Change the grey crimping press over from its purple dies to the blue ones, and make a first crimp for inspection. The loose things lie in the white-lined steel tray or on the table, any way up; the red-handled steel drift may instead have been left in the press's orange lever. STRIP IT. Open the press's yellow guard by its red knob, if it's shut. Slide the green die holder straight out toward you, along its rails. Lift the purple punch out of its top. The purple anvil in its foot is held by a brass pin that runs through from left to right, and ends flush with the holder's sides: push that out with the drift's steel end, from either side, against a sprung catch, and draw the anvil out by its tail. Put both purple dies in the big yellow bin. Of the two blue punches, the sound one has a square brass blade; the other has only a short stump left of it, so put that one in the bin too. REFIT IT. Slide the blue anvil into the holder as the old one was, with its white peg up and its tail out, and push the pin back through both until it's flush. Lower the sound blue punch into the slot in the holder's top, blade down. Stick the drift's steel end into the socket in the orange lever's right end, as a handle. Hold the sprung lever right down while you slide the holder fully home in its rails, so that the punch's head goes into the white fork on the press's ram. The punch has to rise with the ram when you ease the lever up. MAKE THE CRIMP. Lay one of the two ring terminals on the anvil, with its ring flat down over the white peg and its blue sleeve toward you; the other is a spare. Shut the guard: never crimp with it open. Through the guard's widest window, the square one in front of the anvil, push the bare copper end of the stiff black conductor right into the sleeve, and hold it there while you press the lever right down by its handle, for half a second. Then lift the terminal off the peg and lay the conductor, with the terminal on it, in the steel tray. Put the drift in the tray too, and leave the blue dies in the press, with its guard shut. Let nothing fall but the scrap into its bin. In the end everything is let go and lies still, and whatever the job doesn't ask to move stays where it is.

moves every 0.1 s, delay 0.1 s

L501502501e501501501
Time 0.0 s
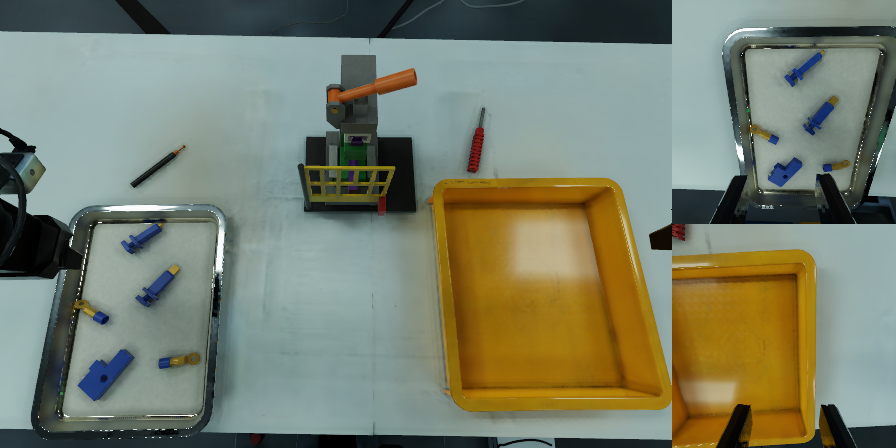C573 R602605278504600507600496497048e611563214 L413612272497600498600503503048e394564214

L504507503500498501500e503504502
L508513505501496502500e506507505
L513519508502495503500e509511507
L518524510502494504500e513514511
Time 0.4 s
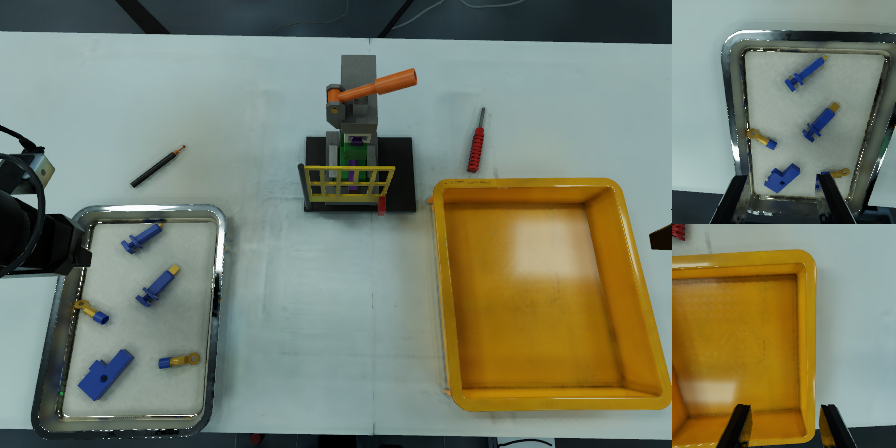C573 R602605278504600507600496497048e611563214 L415616273494600499600506507048e396566215

L523528513503494505500e516516514
L528529515505495506500e518517515
L534528516507497507500e520517517
L539526518509498507500e523517518
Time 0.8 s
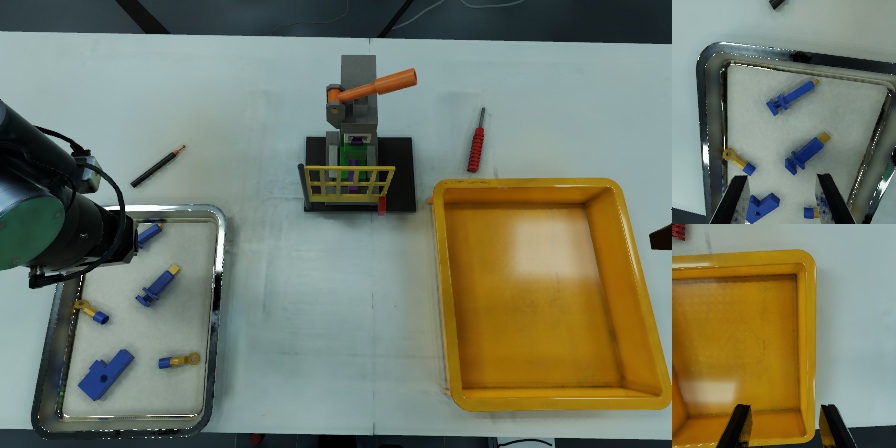C573 R602605278504600507600496497048e611563214 L423627279485599504598514517048e402572220

L544523520511499507500e525516519
L548519521514501506500e526515520
L553513522516504505500e526513519
L556507521517506504500e527511519
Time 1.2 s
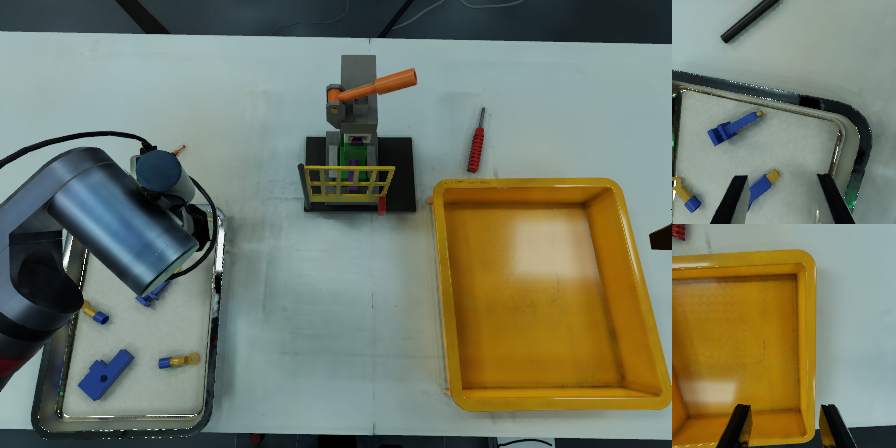C573 R602605278504600507600496497048e611563214 L440635287475594522595521522048e412578227

L559501520519507502500e526510518
L559496517520508500500e524507516
L558492513519510499500e522506514
L555490510518510498500e521504513
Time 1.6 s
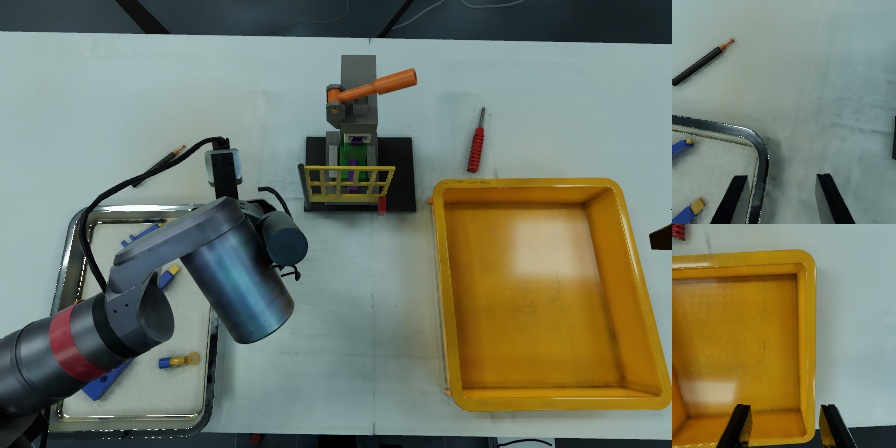C573 R602605278504600507600496497048e611563214 L463635295475583549597517519048e421582234

L549489507516509497500e518503511
L541489504513508497500e514502509
L531491501510507497500e510501506
L519494500506504498500e506500504
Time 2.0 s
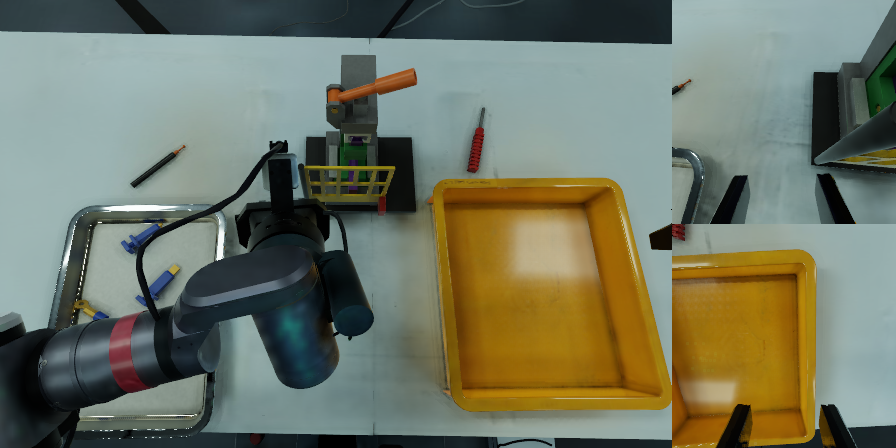C573 R602605278504600507600496497048e611563214 L481631298485571568599510511048e428583238

L507498500e503500502
L502499501
hold
hold
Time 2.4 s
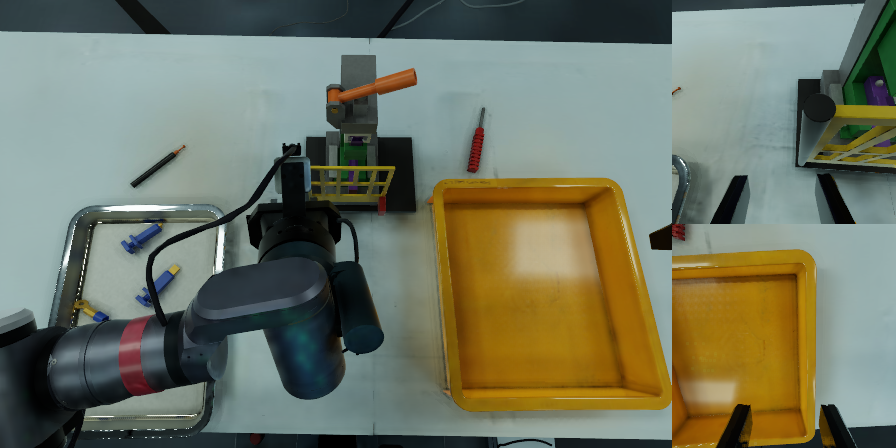C573 R602605278504600507600496497048e611563214 L484630298488569571599508509048e430583239

hold
L509503499501501500500e505501503
L529510495503503498500e519502508
L552515491507507496500e534502513
L567515489512511496500e544500515
L568509489515513496500e547498515
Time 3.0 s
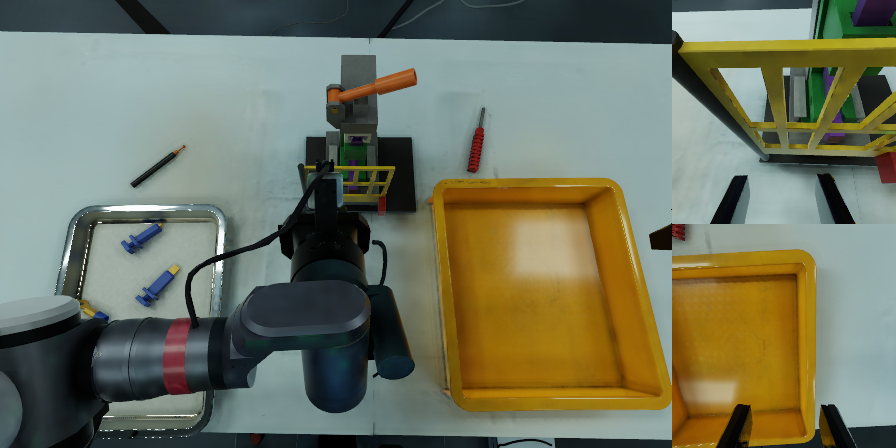C573 R602605278504600507600496497048e611563214 L498634295494564577600504504048e438583242

L558503492514513496500e541496512
L537499496510509498500e527496508
L515499499504504500500e512498503
L503499500
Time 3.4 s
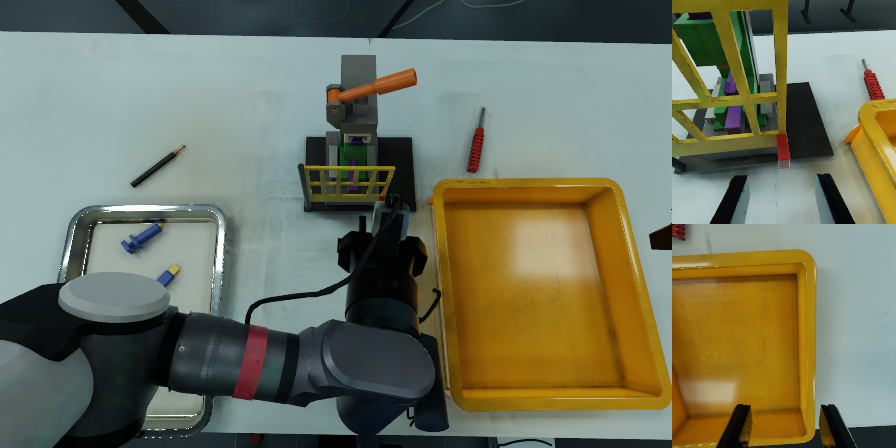C573 R602605278504600507600496497048e611563214 L518636292509551586600500490048e452582246

hold
hold
hold
L500503506500500500478
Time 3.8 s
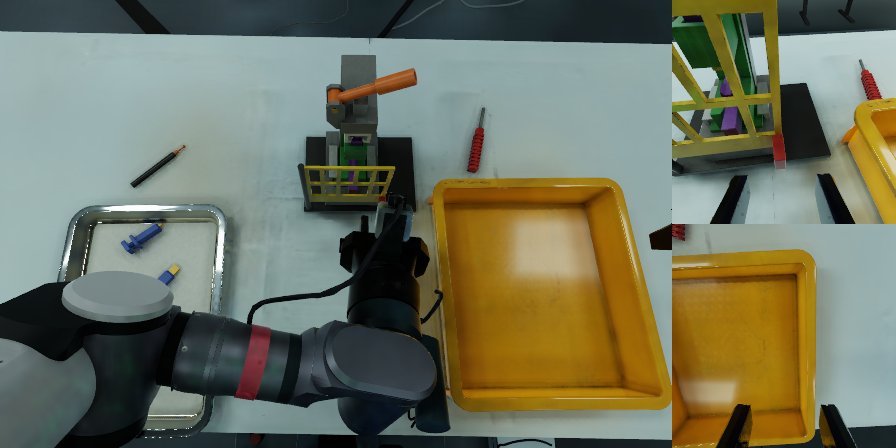C573 R602605278504600507600496497048e611563214 L518636292509551586599500490048e453582246

L500505511500500500478
L499505511501500500487
L500505510
L500505512
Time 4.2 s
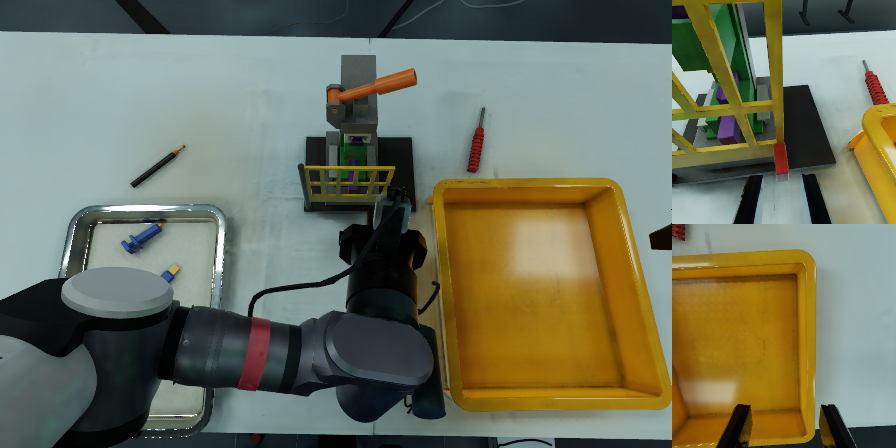C573 R602605278504600507600496497048e611563214 L518638296509550586599500489026e453582247

L500503509
L500502508
L501503509
L500501507500499500473
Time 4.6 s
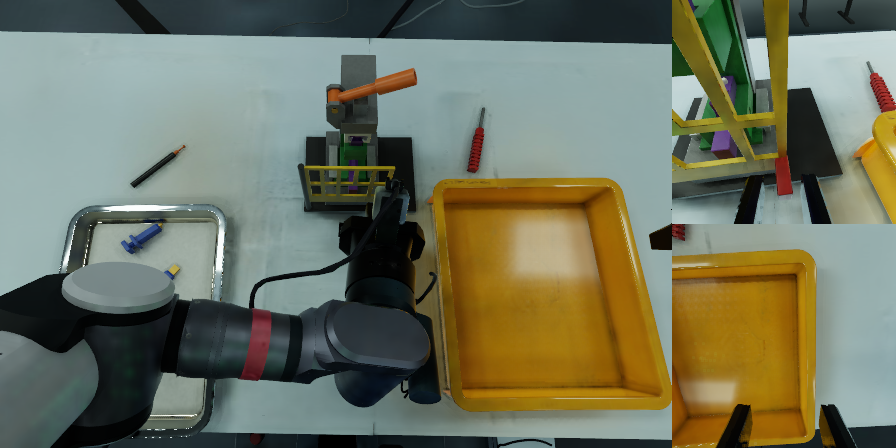C573 R602605278504600507600496497048e611563214 L518639300509550586599500489026e453581248

L500500502500500500473
L500500500500500500486
L499500500500500500489
L500500500500500500489
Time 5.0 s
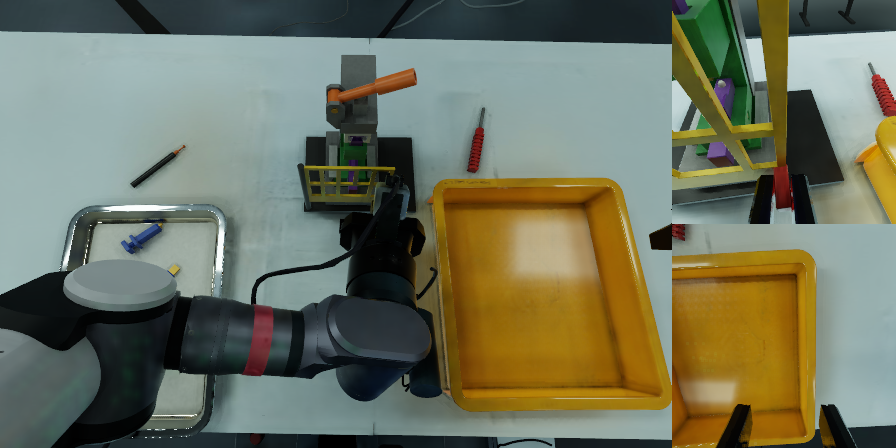C573 R602605278504600507600496497048e611563214 L518639301509550586599500489011e453581249

L500500501500500500489
L498500495500505500490
L497500489500510500490
L497500491500508500490
L497500490500508500490
L496500488500510500490
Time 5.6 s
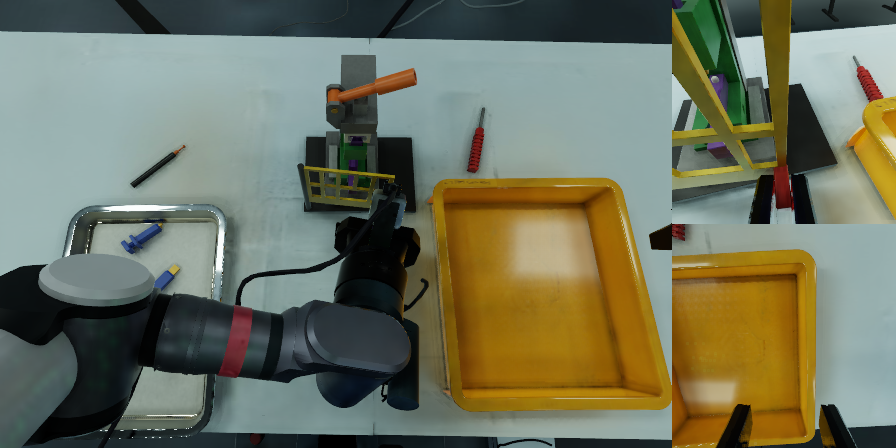C573 R602605278504600507600496497048e611563214 L518639297518550584598500479011e448581250

L496500490500508500490
L496500491500508500490
L495500489500511500490
L495500491501509501490
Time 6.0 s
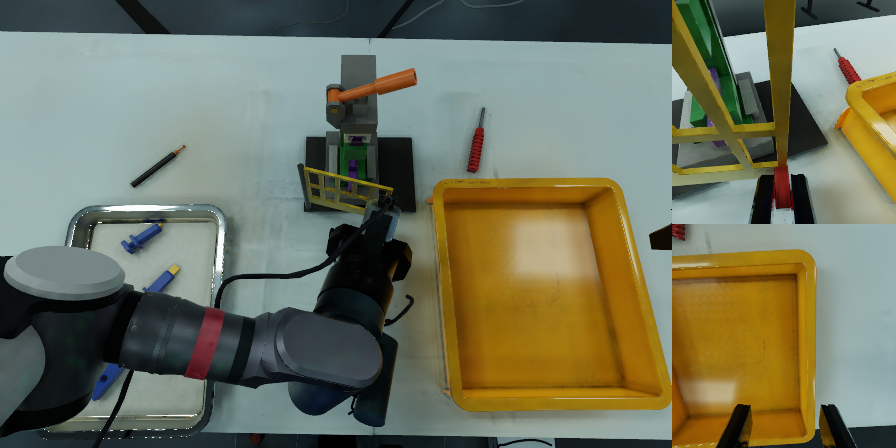C573 R602605278504600507600496497048e611563214 L516639293530550581594499466011e441579251

L495500492501508501490
L494500490500510500490
L494500492500508500490
L493500492500509500490
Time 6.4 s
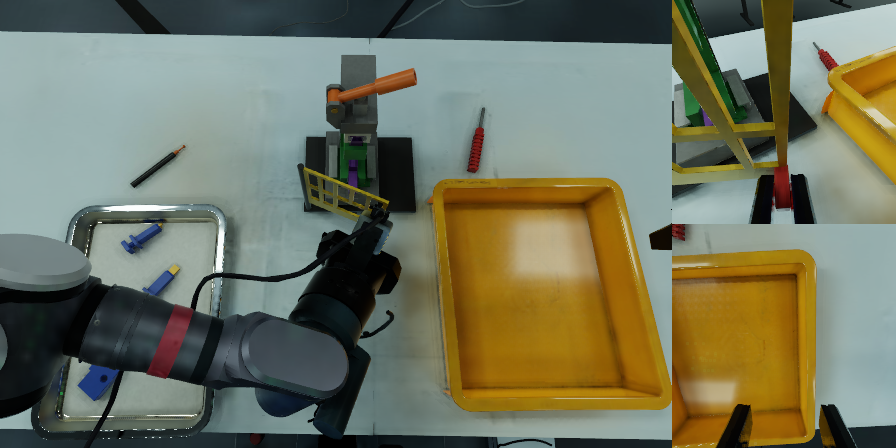C573 R602605278504600507600496497048e611563214 L514639289540550577589500454011e434577253

L492500490500511500490
L493500493500508500490
L493500493500508500490e483496497
L491500491500510500490e479494496
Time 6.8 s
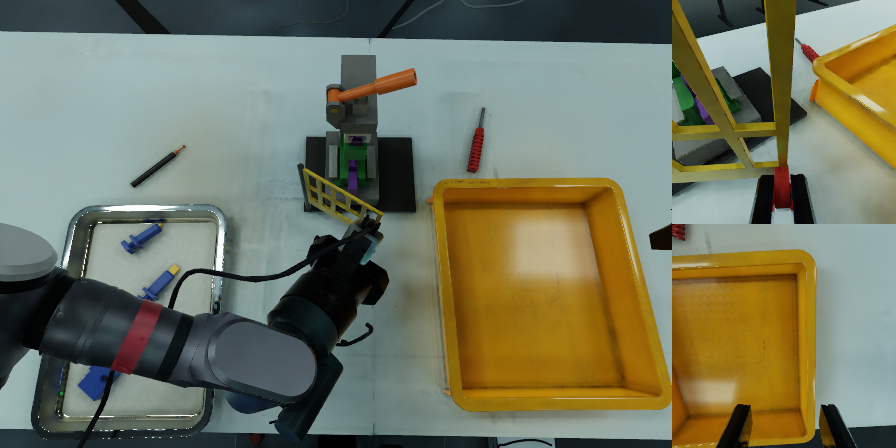C573 R602605278504600507600496497048e611563214 L512639285550550571582499443010e428574255

L492500494500507500490
L493500494500507501490
L492500494500508500490
L491500494501509500490e482494496
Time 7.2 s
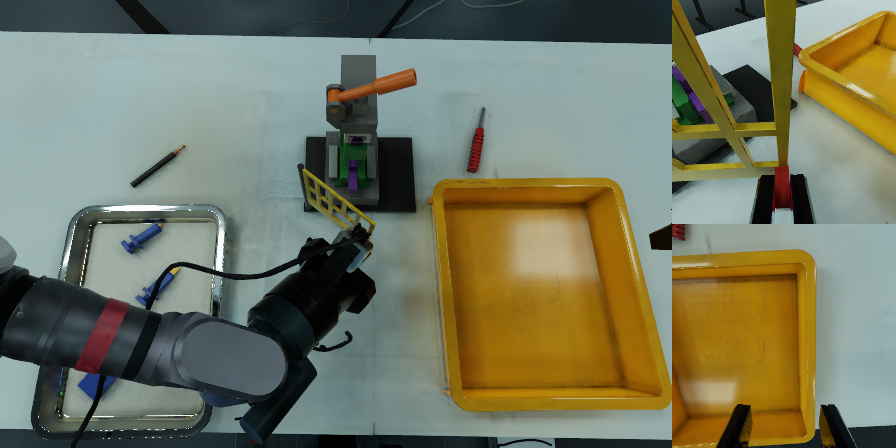C573 R602605278504600507600496497048e611563214 L509639282558550564575499433010e421572254

L495500497501505500490e488498494
L498500499
L499500500500499500514
L499500501500499500512
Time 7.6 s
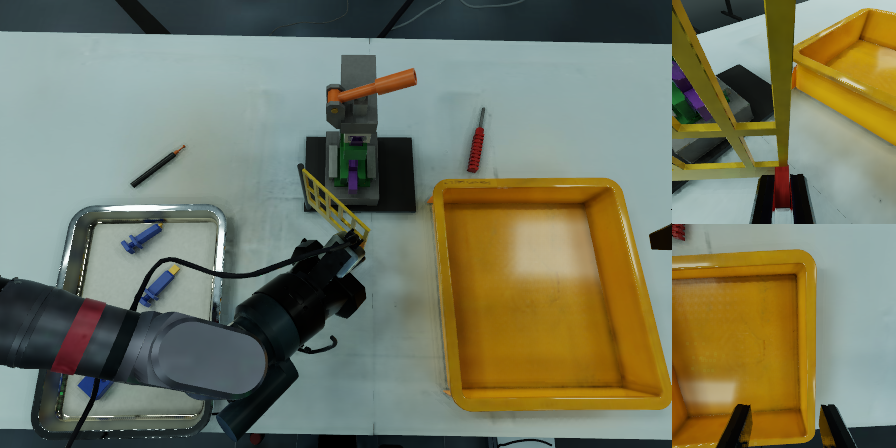C573 R602605278504600507600496497048e611563214 L508639281562550561570500429011e418570253

L500500501500500500510
hold
hold
hold
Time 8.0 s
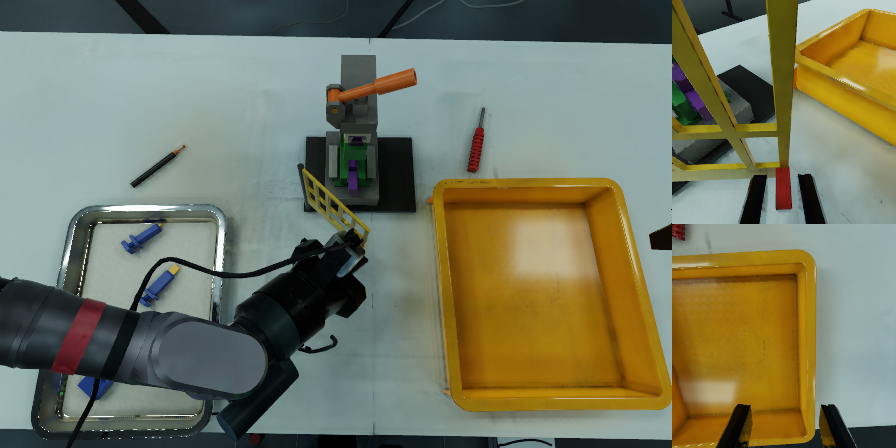C573 R602605278504600507600496497048e611563214 L508639281562550561570500429021e417570254

L500495500
L500489500
L500490500
L500490501
L500487501
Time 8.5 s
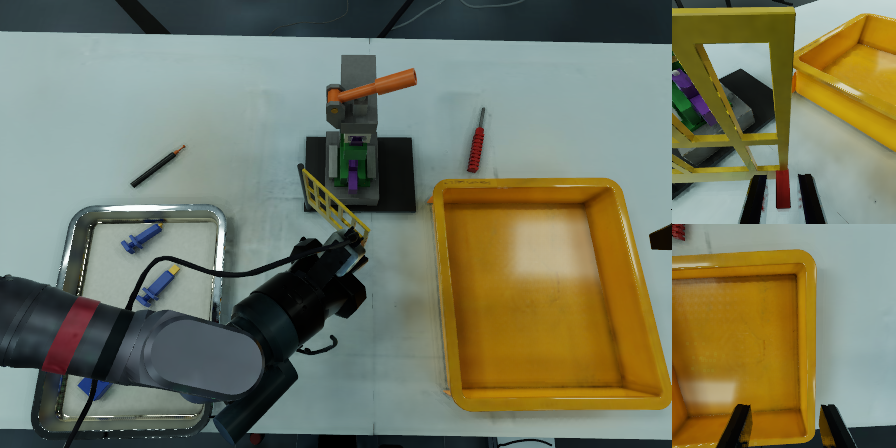C573 R602605278504600507600496497048e611563214 L507636280562550561570500429021e416569254

L501490501e494499496
L501490501e494499496
L499488499
L500491500
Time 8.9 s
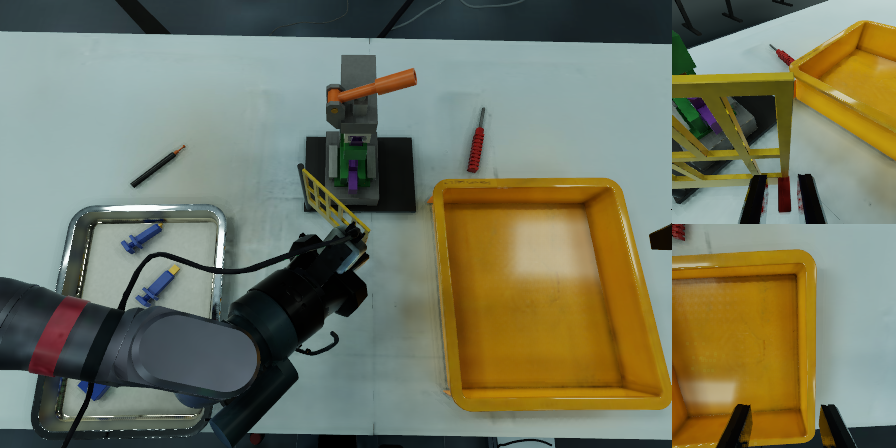C573 R602605278504600507600496497048e611563214 L507632281562550561570500429021e414568254

L500496501
hold
hold
L505498497502494499500
L510497494504489497500
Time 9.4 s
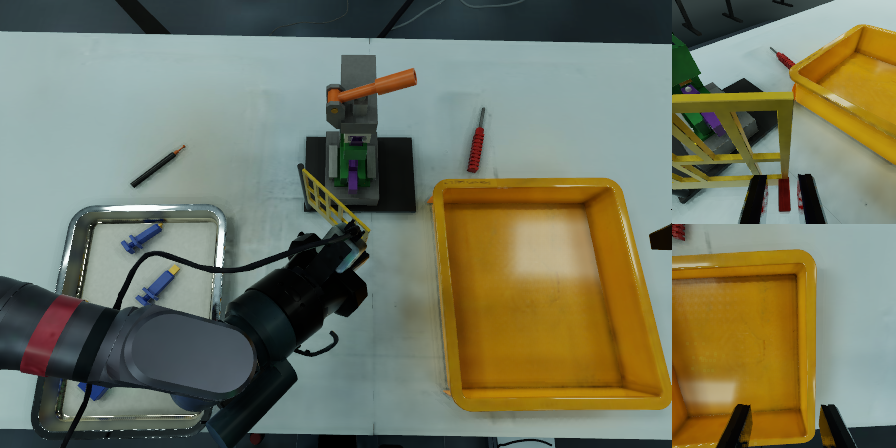C573 R602605278504600507600496497048e611563214 L507630281560549563572501430021e414568253

L512498490503491496500
L510498491504490496500
L510497492505488496500
L511499491503490497500
